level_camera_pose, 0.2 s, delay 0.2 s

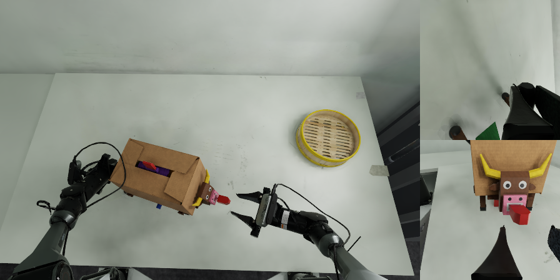R 74 799 157, -89 31 33, 35 1 94, 51. L -352 847 306, 11 70 71, 36 -69 63, 22. Camera 943, -1 91 43, 100 2 0
R519700289411531533535501594051 L412712326511570571536431563022

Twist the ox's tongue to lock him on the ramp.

R513701292411531533535501594050 L414712326513570570536431563000
